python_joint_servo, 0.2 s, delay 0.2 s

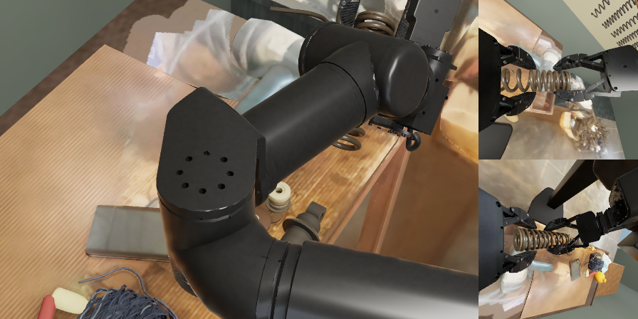R joints -64 -81 56 -121 -30 17 76, 371 -220 159, -4 54 -84, 95 29 14, 59. L joints -93 18 -93 -122 108 45 56, 358 -161 123, 50 -53 -68, -86 -37 -34, 60. Camera 83 561 885, 35 -53 -78, -84 -55 0
right.servo_j([-1.113, -1.412, 0.981, -2.114, -0.525, 0.293, 1.324])
right.gripper.move(0.059)
left.servo_j([-1.617, 0.307, -1.615, -2.136, 1.884, 0.778, 0.976])
left.gripper.move(0.060)

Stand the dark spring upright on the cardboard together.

right.servo_j([-1.244, -1.291, 0.990, -2.265, -0.241, 0.465, 1.491])
right.gripper.move(0.019)
left.servo_j([-1.406, 0.402, -1.690, -2.283, 1.525, 0.533, 1.126])
left.gripper.move(0.020)
